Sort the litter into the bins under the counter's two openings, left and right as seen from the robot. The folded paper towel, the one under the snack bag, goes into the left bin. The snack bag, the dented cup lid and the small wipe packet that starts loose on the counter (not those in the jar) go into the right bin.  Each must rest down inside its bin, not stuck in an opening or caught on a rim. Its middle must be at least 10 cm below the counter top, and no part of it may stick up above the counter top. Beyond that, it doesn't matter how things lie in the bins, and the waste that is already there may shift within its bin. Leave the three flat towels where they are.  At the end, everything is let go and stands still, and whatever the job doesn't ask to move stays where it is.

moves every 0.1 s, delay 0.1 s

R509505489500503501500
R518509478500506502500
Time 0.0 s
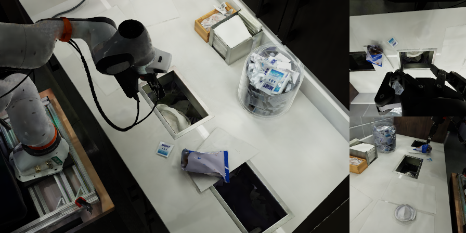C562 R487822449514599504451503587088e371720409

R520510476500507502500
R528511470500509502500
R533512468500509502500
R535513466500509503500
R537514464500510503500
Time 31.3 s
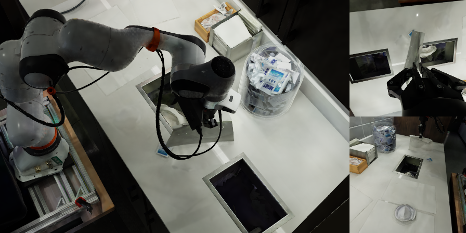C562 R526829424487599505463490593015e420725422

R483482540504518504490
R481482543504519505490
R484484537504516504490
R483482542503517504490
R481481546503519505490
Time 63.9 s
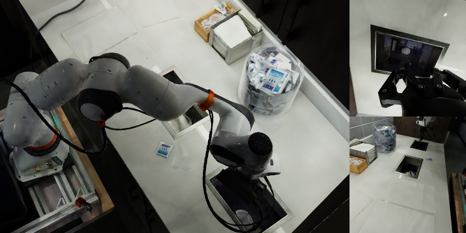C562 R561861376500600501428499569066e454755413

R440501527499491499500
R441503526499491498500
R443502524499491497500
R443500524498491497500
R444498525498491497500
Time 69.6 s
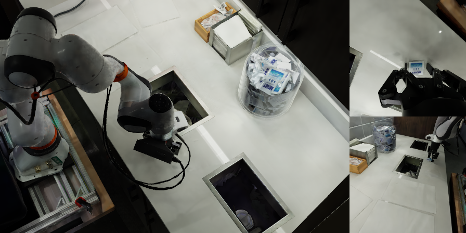C562 R493872412500600498409501541066e413722420

R503501503
R503501502
R502501501
hold
hold
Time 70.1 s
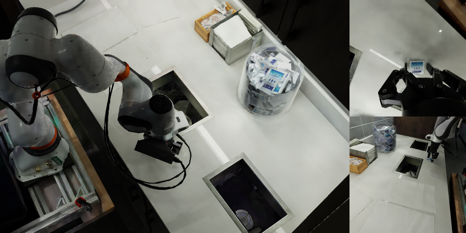C562 R494872413500600500408501540066e414722420

R499500500500500500493
R499500500500500500493
R499500500500500500488
R499501500500500500494
R499500500500500500484
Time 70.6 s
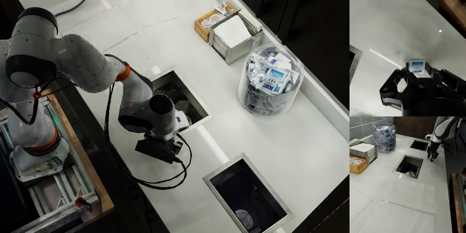C562 R494872413501600500408501540056e414722420

R497498500499500500490
R497498500499500500491
R497499499499500500494
R497499499499500500494
R497499499499500500494
R497499499
R497499499
R497499499
R497499499
R497499499
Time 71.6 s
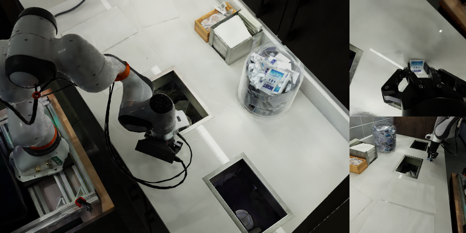C562 R494871413501600500408501539049e413722420

R497499499
R497499499
R497499499
R497499499
R498483499501500500460
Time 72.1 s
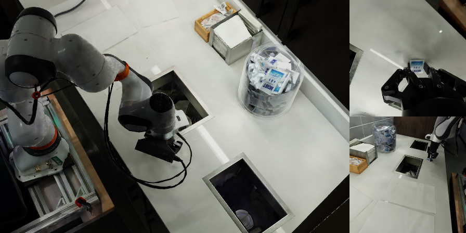C562 R494871413501600499408501540049e413722420

R499466499
R512453493
R523443489
R535453482
R543468478
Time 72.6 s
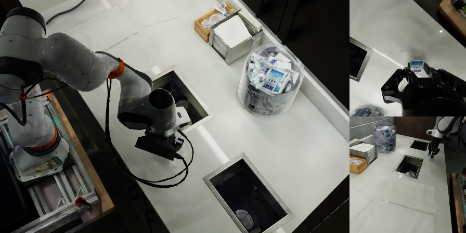C562 R497861411502600499408502540049e407720418

R543484476
R545496476500498504490
R548502476500498504490
R549505479501499504490
R552506479502499504490
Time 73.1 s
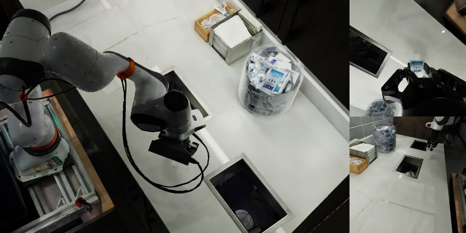C562 R509853402504600498409504541049e410721418

R553506479502498504490
R552505481503498504490
R553505481503498503490
R554505481503498503490
R552505483503498503490
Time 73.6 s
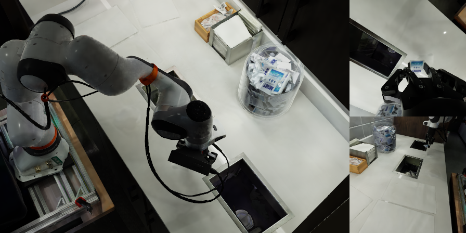C562 R524853393503600497409504541049e423727419

R553505484503498503490
R554506484504498503490
R552507486504498503490
R553507486505498503490
R555508487505497503490
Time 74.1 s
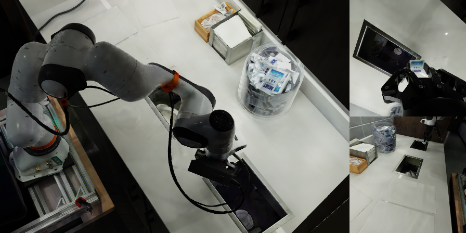C562 R539853384502600495409503542049e435734418

R554508489505497502490
R554513489505497502490
R554519489506497502490
R551521491506497502490
R542534496506497502490
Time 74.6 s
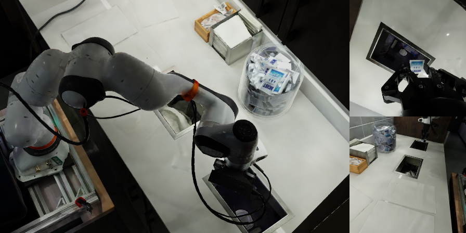C562 R553853375501600494409503542049e446745415

R534545500506497501490
R526549505507497501490
R520554508507497501490
R517555509506497500490
R516552510506497499490
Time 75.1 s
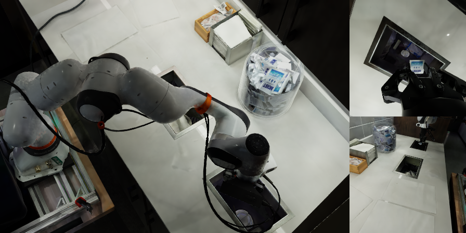C562 R560866371498600495409501542049e455757412

R515554510506497498490
R514551510506497498490
R513548510506498498490
R512540509506498498490
R512534510506498498490
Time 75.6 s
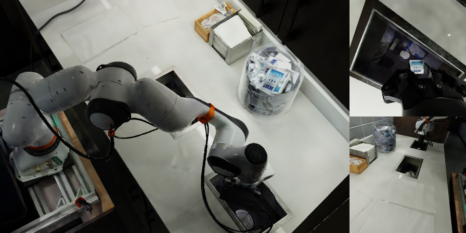C562 R561883371497600495409500541049e460766411

R512529510506498498490
R512525510506498498490
R512523510506498498490
R511522510506498498490
R511521510506498498490
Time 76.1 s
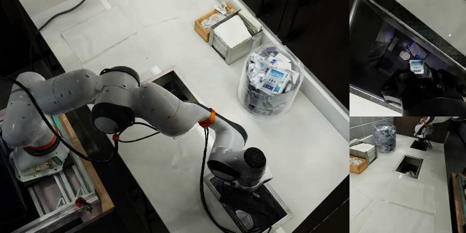C562 R561890371497600494409500541049e462771410

R511521510507498498490
R510521510507499498490
R510519510506499498490
R510516510506498497490
R510513510506498498490
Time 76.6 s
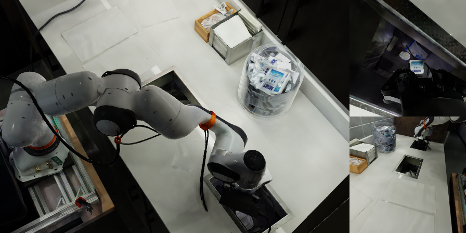C562 R561893371497600495409500541049e463773410

R509511511506498498490
R509510511506498498490
R508510511506498498490
R507509508505499498490
R505507504504499499490
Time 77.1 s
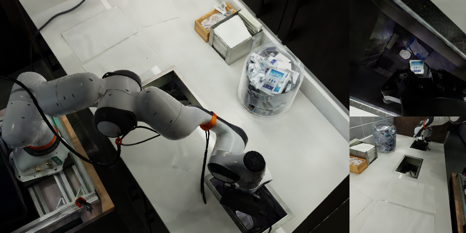C562 R563895373499600498408500540049e463775409

R504504501
R502501500
hold
R499498502
R498498502
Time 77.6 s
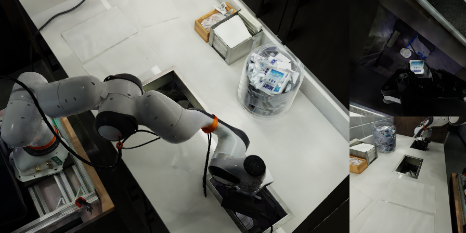C562 R564897373500600500408500539049e463777408

R497499502
R496499501
R496499501
R496499501
R496499501
R497499501
R497499500
R498498500499500501518
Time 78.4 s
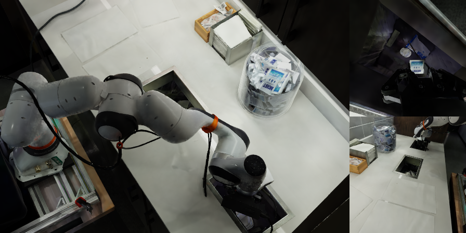C562 R564897374500600501408500539049e463777408

R498497500499501500518
R499497500499501500518
R498497499499501500513
R498497498
R498497498
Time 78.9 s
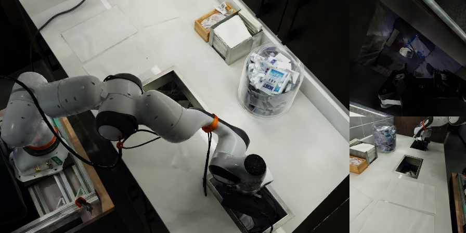C562 R564897374500600501408499539067e464777408

R498497498
R498497498
R498498499
R498499500
hold
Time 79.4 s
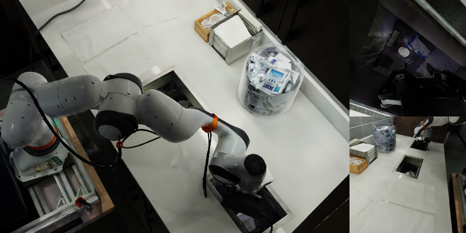C562 R564896374500600500408500540067e463776408

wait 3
R501500498
R502500498
R502500499
R502500499
hold
R502483499
R502466499
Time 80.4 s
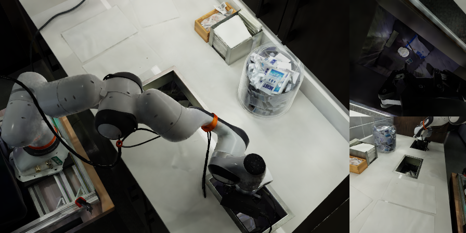C562 R564896374499600500408500540067e463774408

R501445499500499500521
R497431500500499501521
R492424502500499503519
R489423502500500503509
R488425503500500504500
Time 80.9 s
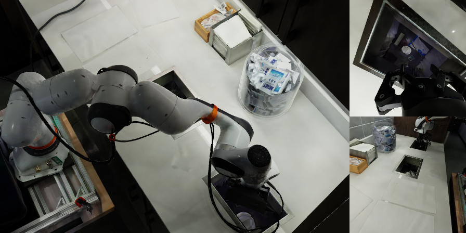C562 R567876373503600500408503540087e460766409

R488428502500500504500
R489434502500500504500
R491439501500500503500
R493460500
R495479499499500503500
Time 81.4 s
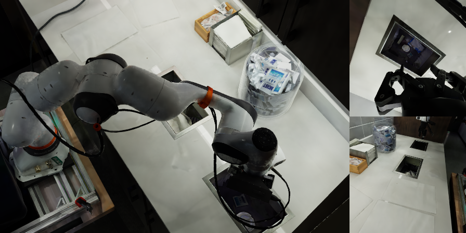C562 R565849374502600501408502540087e453754410

R496495499499500503500
R497503499499499503500
R497504499499499503500
R498504499499499503500
R499503499
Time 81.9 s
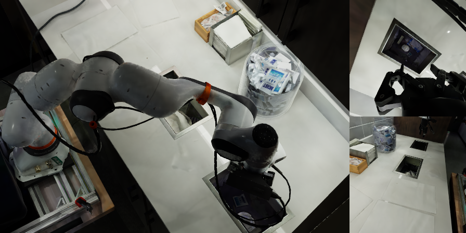C562 R564845374501600501408501540087e452752410

R501502499
R503501499
R504500499
R504499499
R503499499
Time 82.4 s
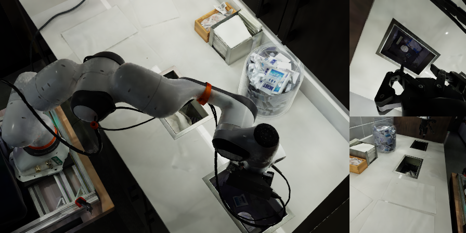C562 R563846374499600500408499539087e452753410

R502500498
R500500498
hold
hold
hold
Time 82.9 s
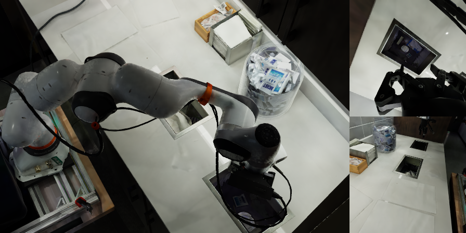C562 R564846374500600500408500539087e453753410

hold
hold
hold
hold
hold
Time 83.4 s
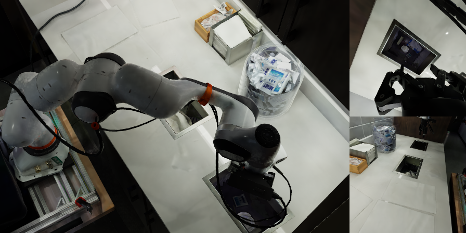C562 R564846373500600500408500539087e453753410

hold
hold
hold
hold
hold
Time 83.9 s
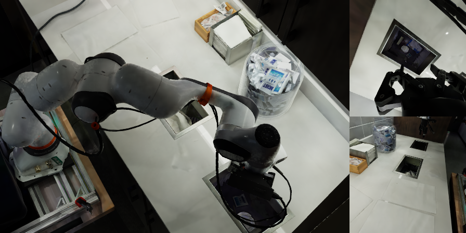C562 R564846373500600500408500539087e453753410

done
